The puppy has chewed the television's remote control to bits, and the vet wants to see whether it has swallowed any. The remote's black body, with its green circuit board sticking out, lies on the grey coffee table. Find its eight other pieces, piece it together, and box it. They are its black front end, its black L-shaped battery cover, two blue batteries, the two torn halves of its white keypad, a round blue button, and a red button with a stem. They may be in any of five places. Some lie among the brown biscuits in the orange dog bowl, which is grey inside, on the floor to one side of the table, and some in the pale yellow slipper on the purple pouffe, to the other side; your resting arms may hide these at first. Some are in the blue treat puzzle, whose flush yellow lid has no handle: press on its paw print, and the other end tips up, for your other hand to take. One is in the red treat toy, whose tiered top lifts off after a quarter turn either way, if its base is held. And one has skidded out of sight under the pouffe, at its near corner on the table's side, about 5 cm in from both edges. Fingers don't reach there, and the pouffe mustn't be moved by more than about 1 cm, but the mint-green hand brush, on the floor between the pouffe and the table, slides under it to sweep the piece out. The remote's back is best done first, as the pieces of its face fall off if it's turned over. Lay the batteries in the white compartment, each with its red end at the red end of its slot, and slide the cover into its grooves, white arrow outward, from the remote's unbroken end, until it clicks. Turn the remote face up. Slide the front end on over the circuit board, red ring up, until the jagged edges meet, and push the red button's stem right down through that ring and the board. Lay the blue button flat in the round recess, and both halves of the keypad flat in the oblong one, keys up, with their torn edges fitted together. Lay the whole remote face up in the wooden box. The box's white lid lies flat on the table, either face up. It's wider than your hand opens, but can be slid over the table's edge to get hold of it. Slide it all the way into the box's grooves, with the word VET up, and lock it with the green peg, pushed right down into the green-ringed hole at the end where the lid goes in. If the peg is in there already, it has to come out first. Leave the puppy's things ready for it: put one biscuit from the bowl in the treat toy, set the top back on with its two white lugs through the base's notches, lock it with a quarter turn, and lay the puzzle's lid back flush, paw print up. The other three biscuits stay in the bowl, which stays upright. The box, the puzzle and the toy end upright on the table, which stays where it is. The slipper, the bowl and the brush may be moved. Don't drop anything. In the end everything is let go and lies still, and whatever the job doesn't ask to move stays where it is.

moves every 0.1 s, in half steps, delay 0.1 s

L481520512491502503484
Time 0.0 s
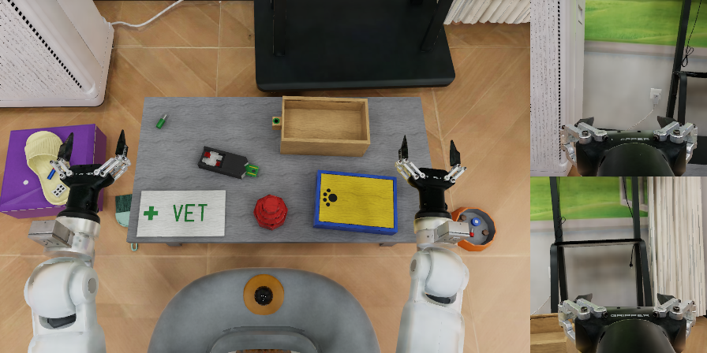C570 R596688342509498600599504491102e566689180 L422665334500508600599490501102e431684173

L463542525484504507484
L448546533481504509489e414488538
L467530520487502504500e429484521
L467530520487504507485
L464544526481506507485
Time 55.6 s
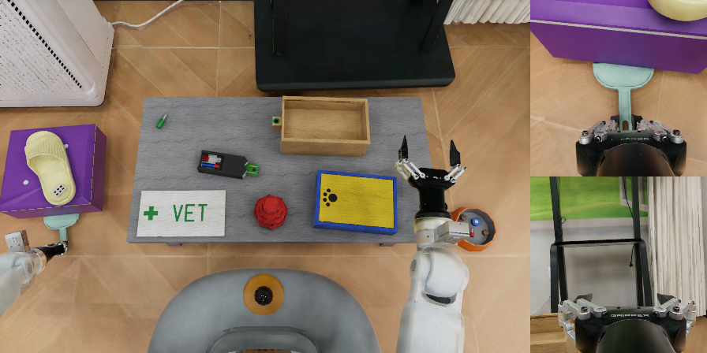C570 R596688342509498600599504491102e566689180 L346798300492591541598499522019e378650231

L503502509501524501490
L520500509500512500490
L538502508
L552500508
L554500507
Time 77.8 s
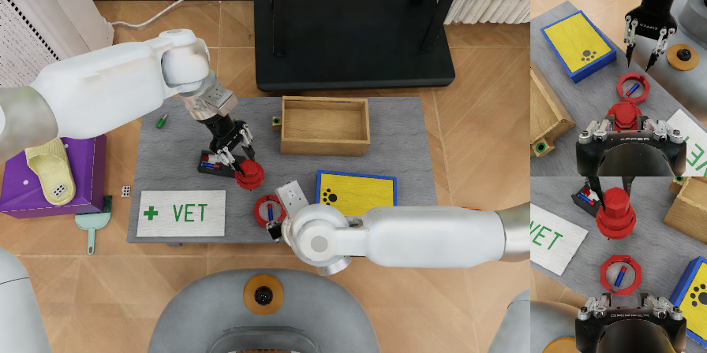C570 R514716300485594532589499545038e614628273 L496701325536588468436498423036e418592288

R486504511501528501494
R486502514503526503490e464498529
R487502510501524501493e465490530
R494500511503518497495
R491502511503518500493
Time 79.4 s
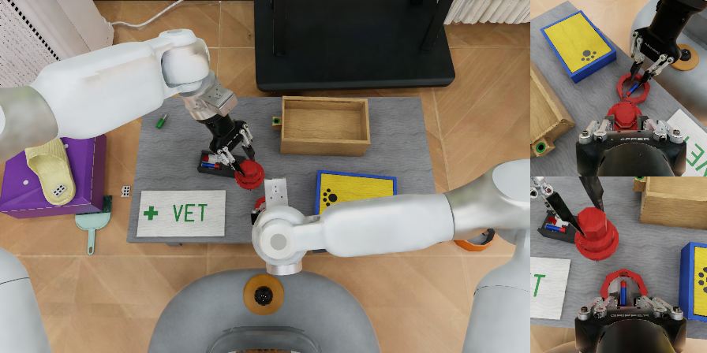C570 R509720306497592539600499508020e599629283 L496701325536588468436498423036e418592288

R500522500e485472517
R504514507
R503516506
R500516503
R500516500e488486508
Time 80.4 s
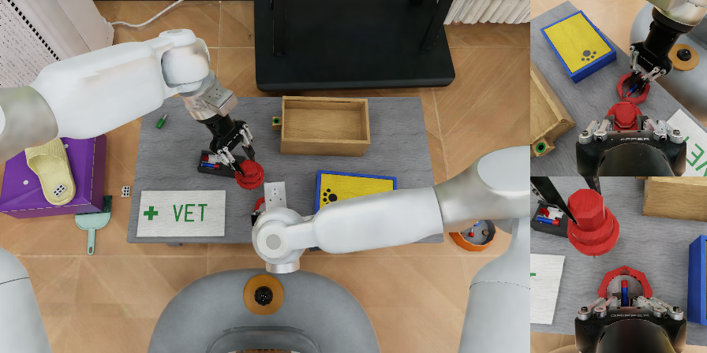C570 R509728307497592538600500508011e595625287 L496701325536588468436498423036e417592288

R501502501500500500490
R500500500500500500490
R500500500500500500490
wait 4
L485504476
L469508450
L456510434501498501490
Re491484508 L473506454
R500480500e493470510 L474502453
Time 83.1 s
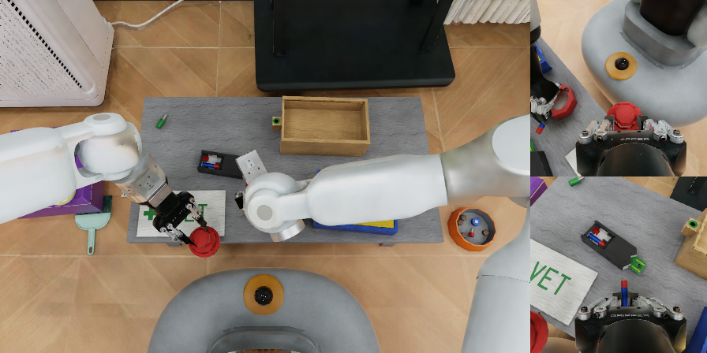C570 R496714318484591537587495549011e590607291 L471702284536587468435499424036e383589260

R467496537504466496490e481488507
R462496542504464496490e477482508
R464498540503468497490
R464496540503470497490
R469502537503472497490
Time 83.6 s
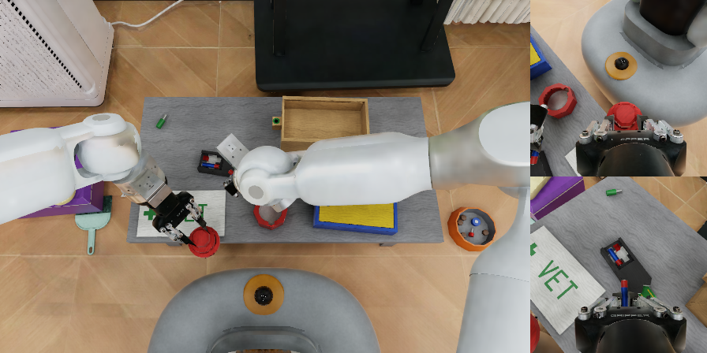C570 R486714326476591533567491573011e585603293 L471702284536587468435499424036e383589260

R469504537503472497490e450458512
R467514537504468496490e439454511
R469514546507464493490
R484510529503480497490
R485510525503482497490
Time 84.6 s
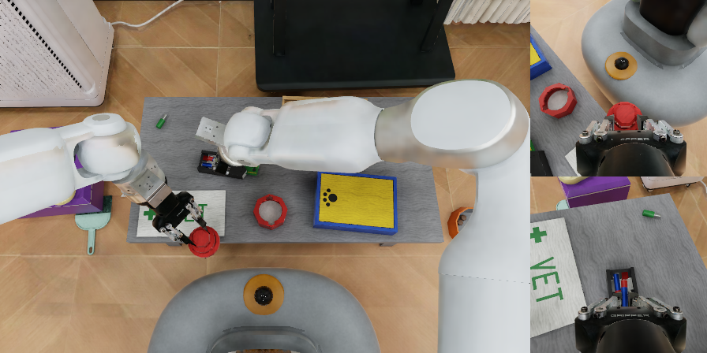C570 R474720339467591524528486595010e566596296 L471702284536587468435499424036e383589260

R488506514503488500490
R488506508500490500490
R491508508500490500490
R487506510501490499490
R493506507501492499490
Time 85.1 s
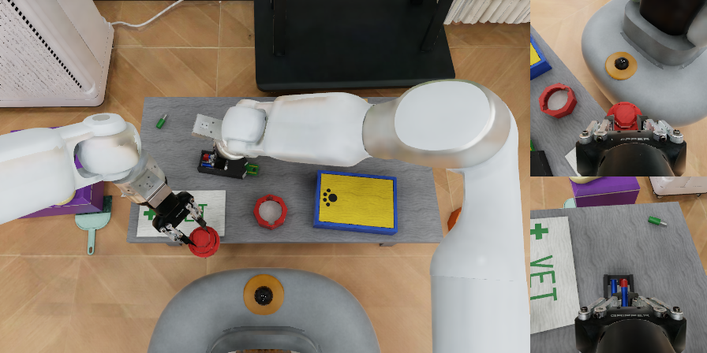C570 R471721341465591521519484597010e562597296 L471702284536587468435499424036e383589260

R494502503e501510501
Re507510502
hold
hold
hold
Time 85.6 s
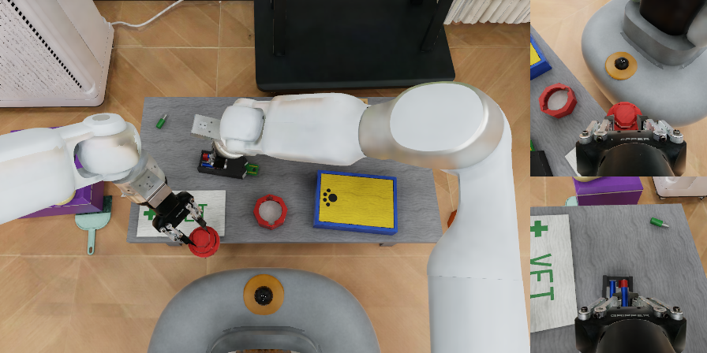C570 R470722342465591521516484597010e562598296 L471702284536587468435499424036e383589260

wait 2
R496502501502500514490
R493508501505500528490
R503520494501500521490
R503522489497500508490e534544498
R503512492e527534496
R506506494
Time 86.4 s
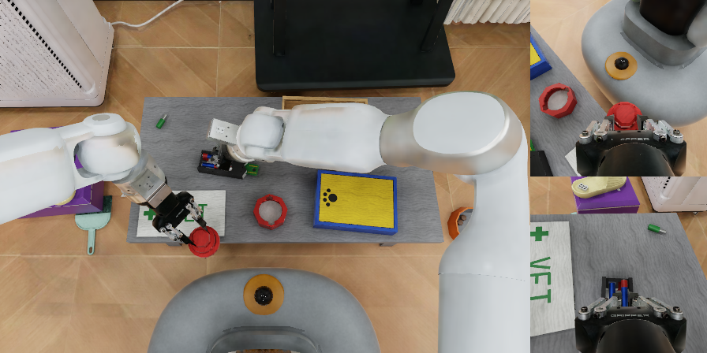C570 R470723342453585523518484597010e570604296 L471702284536587468435499424036e383589260

R504508496499500493490
R502512496498500486490
R496510498498500483490
R499508501499500484490
R499504501500498492514e483504502
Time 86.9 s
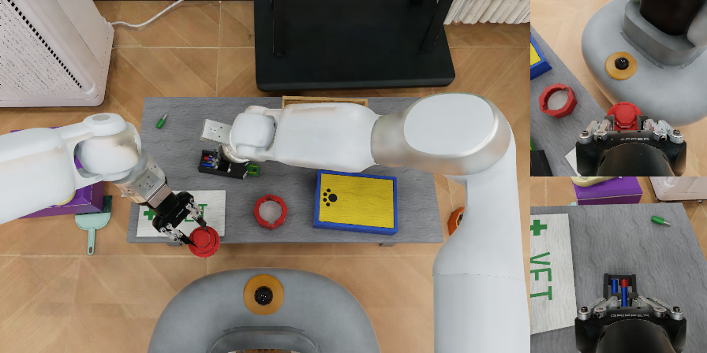C570 R470726342461589521517484597010e567605297 L471702284536587468435499424036e383589260

hold
hold
R500502500499500499494
R500502500500500500493
R499502499500500500495
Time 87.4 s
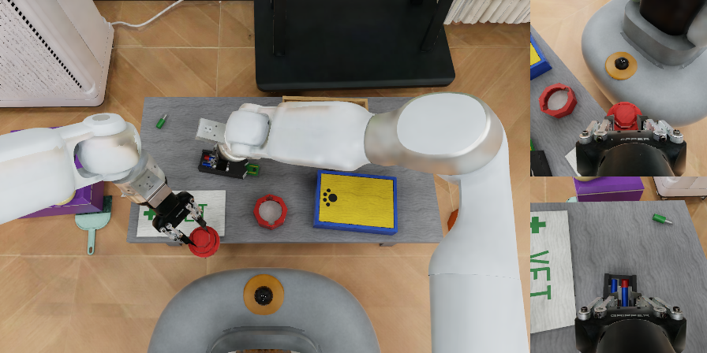C570 R470726342463590521516484597018e565605297 L471702284536587468435499424036e383589260

R499502496
hold
hold
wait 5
R510468496503502500500
R520436492
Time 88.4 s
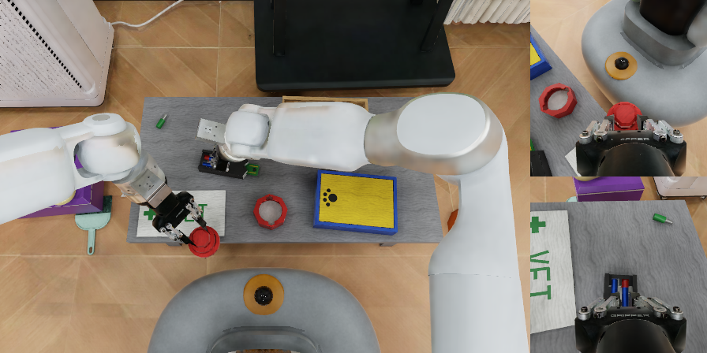C570 R471726341463590521516484597015e567605296 L471702284536587468435499424036e383589260

R544424491511512503506
R568432490521522505506
R573454472517520506511
R562462469514516506508e563462476
R536478480507510504506e520458486
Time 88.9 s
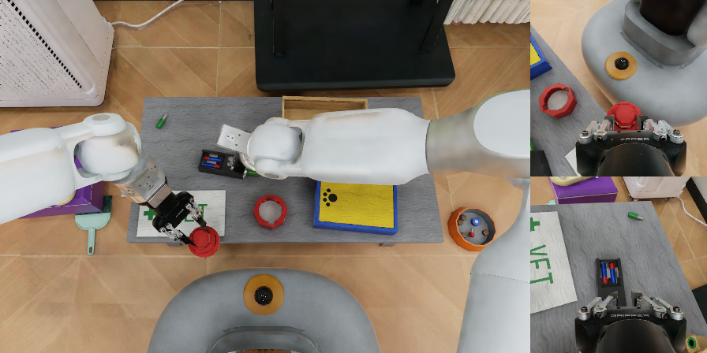C570 R485711340465586538531472591023e584597292 L471702284536587468435499424036e383589260

R542484480507510502500
R560484482513516505500
R557488473510514507500
R557494467507514507500
R562494469508518509500e552500473
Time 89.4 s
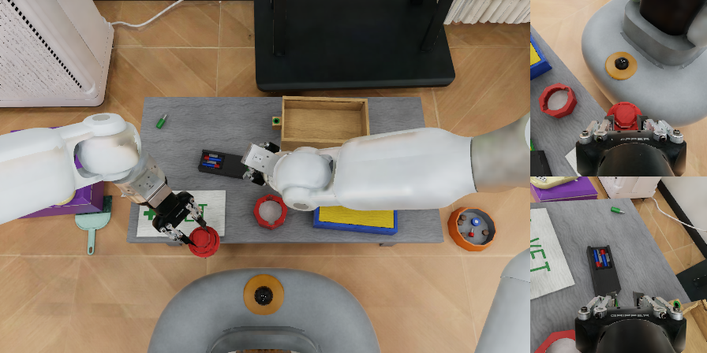C570 R497707335466580550543466584027e595593287 L471702284536587468435499424036e383589260

R569500462510518510500e557508470
R547500471506510506500
R546504470504512504500
R557498473508516509500
R569508459507518510500e566536456
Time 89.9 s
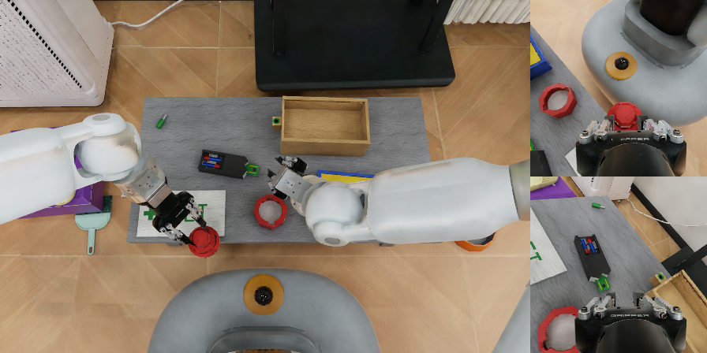C570 R511705330468572561556462574027e607595281 L471702284536587468435499424036e383589260

R570508461507518510500e565540452
R566508456508518512500
R563506462507518510500
R563508459505518509500
R566504465508518509500
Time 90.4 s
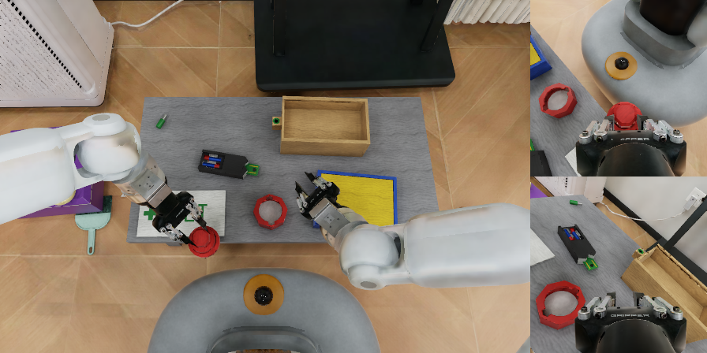C570 R527705322472563572570462560027e621603269 L471702284536587468435499424036e383589260

R563508462505516509500
R565508463505518509500e548530438
R567506463507518510500e548532429
R565508463507518510500
R567508466505518509500
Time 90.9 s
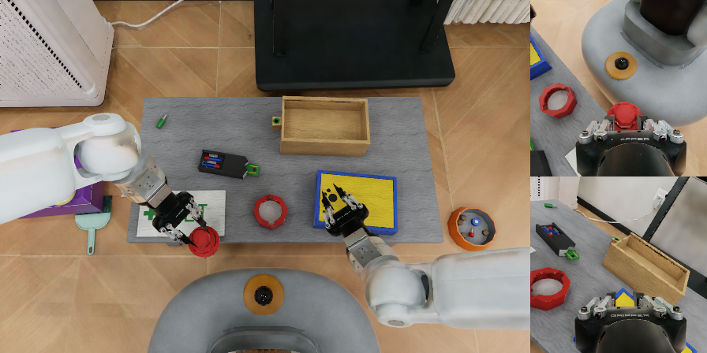C570 R543704315478554581581463546027e632609255 L471702284536587468435499424036e383589260

R569508468504518510500
R567506472505518509500
R567506475504518510500
R571506476503518511500e530504419
R570506480503518509500e526502420
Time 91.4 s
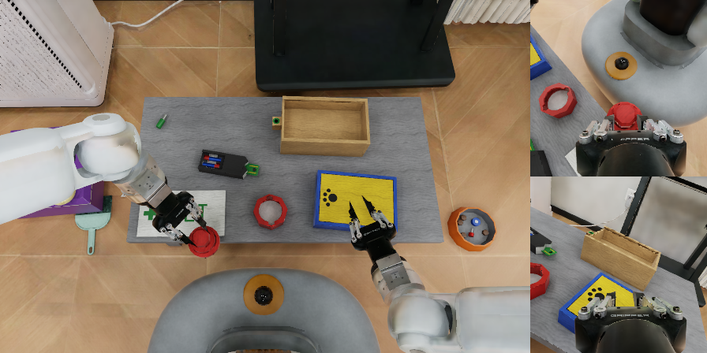C570 R559704309486548587590469531027e639611240 L471702284536587468435499424036e383589260

R572504486503518509500
R574502490503518511500
R572502492503516509500
R571500496501516510500
R576500499500518511500
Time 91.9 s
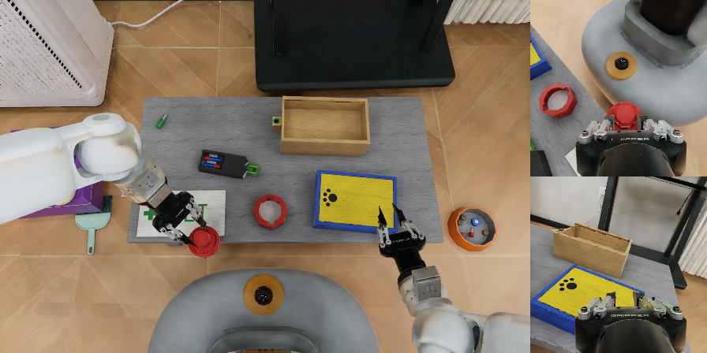C570 R575705306494545589596477518027e644609221 L471702284536587468435499424036e383589260

R575498500500516508500
R573498505500516508500
R579496508500518511500
R575494509500516511500
R576494510500516511500
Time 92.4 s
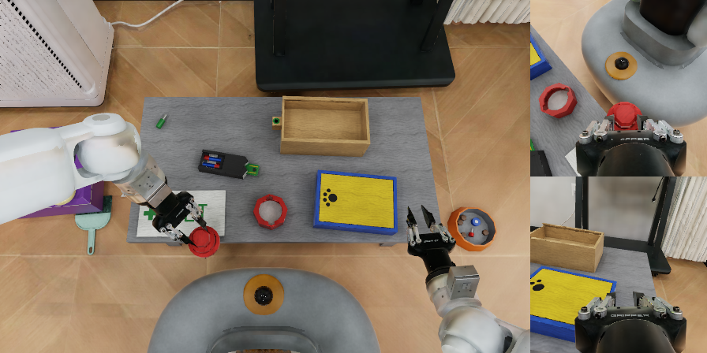C570 R592706305501547588599488506027e645607202 L471702284536587468435499424036e383589260

R579494510500516511500e493486455
R578494509500516508500e494484467
R576498505498516510500
R579500505497516511500
R576498508498516510500
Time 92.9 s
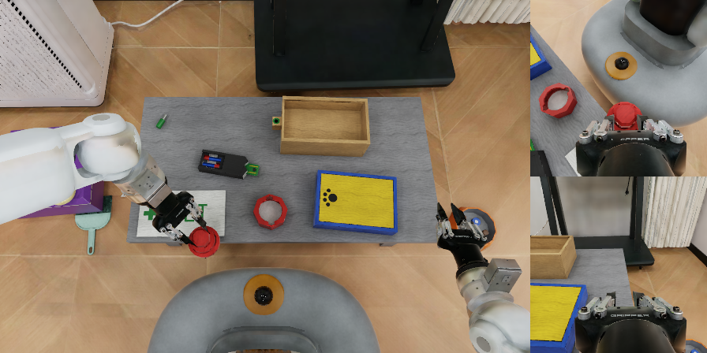C570 R610705307507549587600499493027e643604190 L471702284536587468435499424036e383589260

R575496509498516510500
R576502508497518511500
R569502506500516508500e497494494
R565512507497516508500e501494507
R568526502493518510500
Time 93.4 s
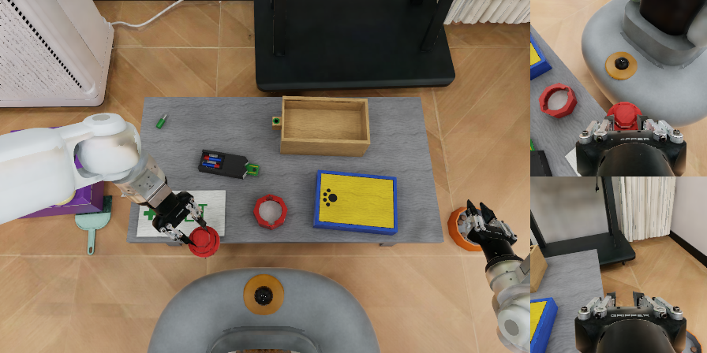C570 R627707308514552584597509479027e641604185 L471702284536587468435499424036e383589260

R549518503496512507500
R545528504493514507500
R549542503490520510500
R537532504494514506500
R530540499491512505500
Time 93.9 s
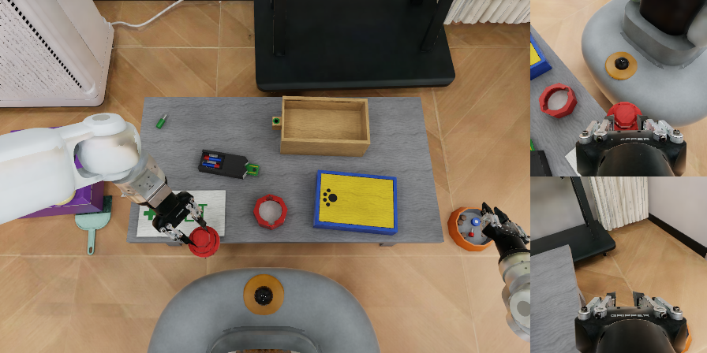C570 R639715308521560578592514465027e643605190 L471702284536587468435499424036e383589260

R531556498487518507500
R528548501490514504500
R520552500490512504500
R521564496487516507500
R518564499487516507500
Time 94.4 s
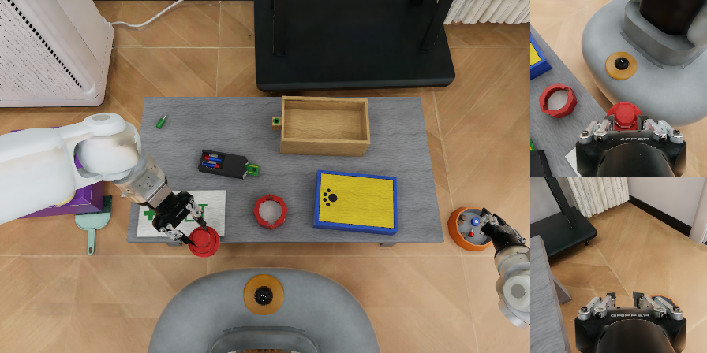C570 R645728307526568568586516451027e644607201 L471702284536587468435499424036e383589260

R521564496487516504500
R521570493484516504500
R520566495486514502500
R521564496487514504500
R521572493486516505500e490530556
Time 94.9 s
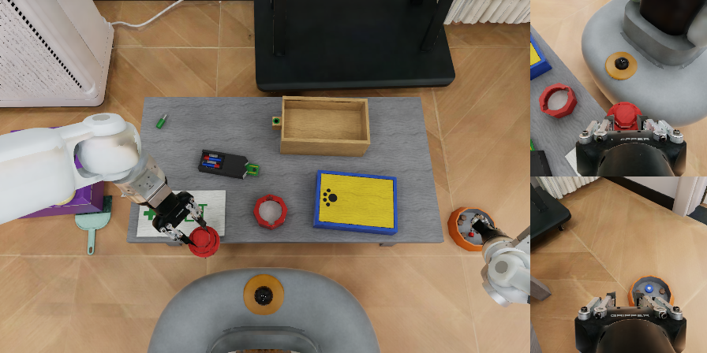C570 R649744307531577555577514438027e644610220 L471702284536587468435499424036e383589260

R521566493486514502500e490534548
R520568492486516505500
R521570493486518505500
R523564498487514504500
R520564498487514504500
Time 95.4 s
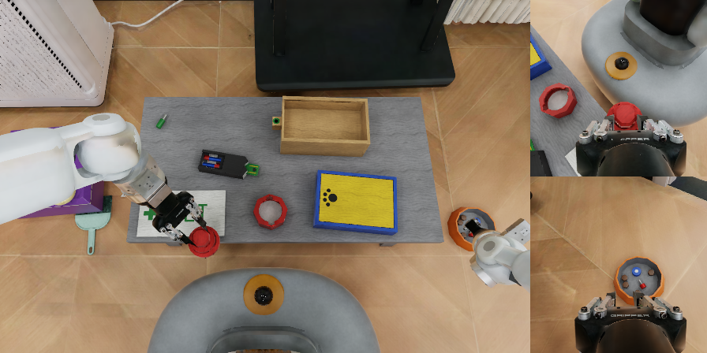C570 R653762305533585540566509426027e641618234 L471702284536587468435499424036e383589260

R524564496487516504500
R521560499487514504500
R518536499493508501500e491536505
R516528499494508500500e494534494
R513532493494510503500
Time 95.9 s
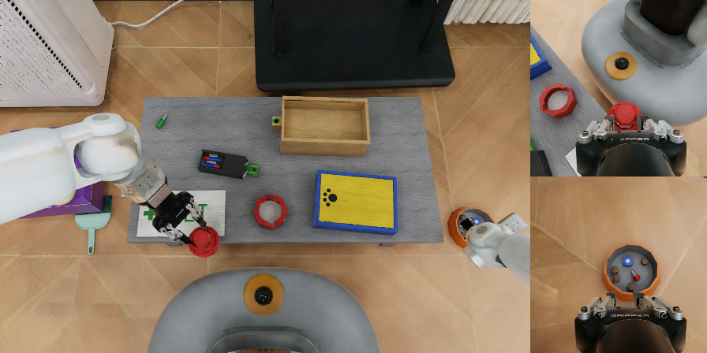C570 R657775305534590528558504419027e636627242 L471702284536587468435499424036e383589260

R510532499494508503500
R510524499496506501500
R510518499496506501500e494526494
R509516497496506501500e497526489
R508514500
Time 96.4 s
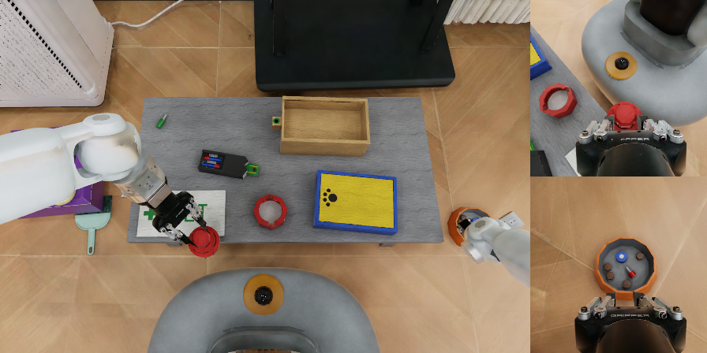C570 R658781304533592522553501415027e634633243 L471702284536587468435499424036e383589260

R506514500497504500500
R504516499
R504512502499504501500e496520493
R504506499e499514487
R504500499
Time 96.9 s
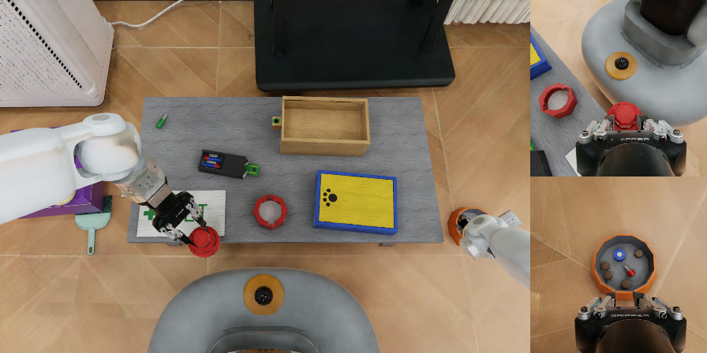C570 R659785304533592519551500414027e633637243 L471702284536587468435499424036e383589260

R506500497
R506500497
R504500499
hold
hold
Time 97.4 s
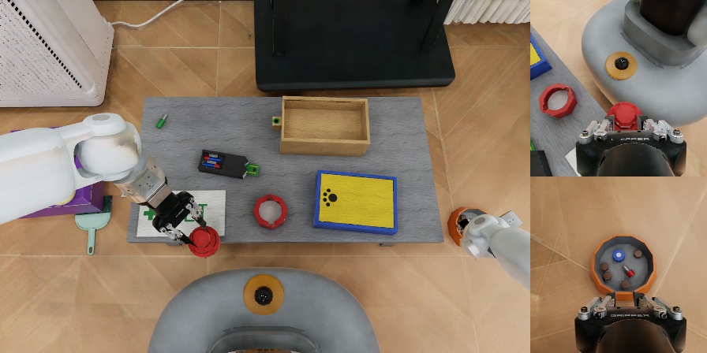C570 R659785304533592519550500414027e633638242 L471702284536587468435499424036e383589260

R510510502493492507500
R520520506485484517500
R534520512487484515500
R538520516490486512500
R522514509494492506500e480532508
R520514503497498500500e483530500
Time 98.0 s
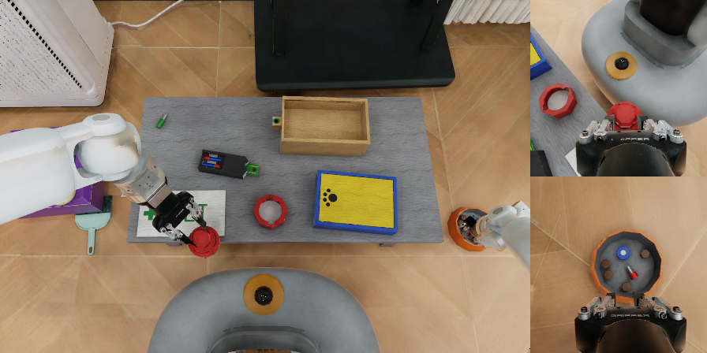C570 R663790305518597513561499421027e628643247 L471702284536587468435499424036e383589260

R504520502498500504500
R503522503
R504512502
R503510500
R501512501
